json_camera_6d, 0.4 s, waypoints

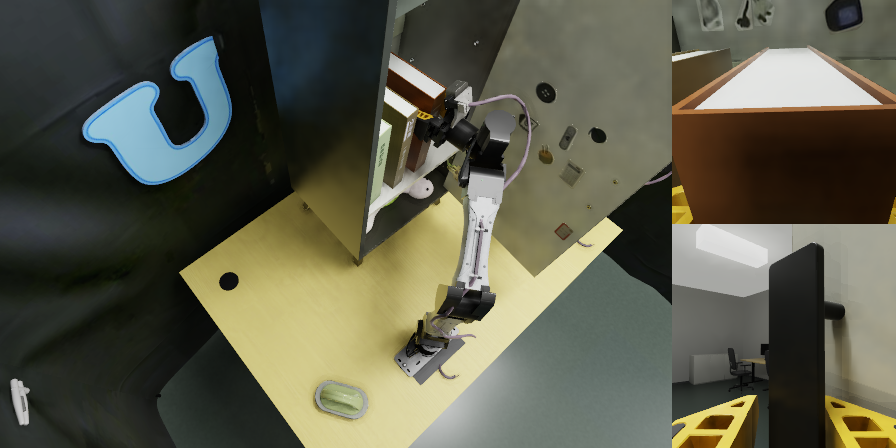R 562 -71 869, -6 58 -82, -100 -7 3, 29. L 187 -257 945, -72 -64 27, 69 -63 34, 53. Camera 1264, 0 -45 -89
{"right": {"position": [0.562, -0.071, 0.869], "rotation": [0.041, -0.815, -0.578, -0.997, -0.070, 0.029], "gripper": 0.029}, "left": {"position": [0.187, -0.257, 0.945], "rotation": [0.046, -0.437, -0.898, 0.693, -0.634, 0.344], "gripper": 0.053}}

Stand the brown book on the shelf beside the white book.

{"right": {"position": [0.562, -0.072, 0.869], "rotation": [0.042, -0.815, -0.577, -0.997, -0.071, 0.027], "gripper": 0.029}, "left": {"position": [0.209, -0.232, 0.935], "rotation": [0.039, -0.441, -0.897, 0.673, -0.652, 0.350], "gripper": 0.054}}
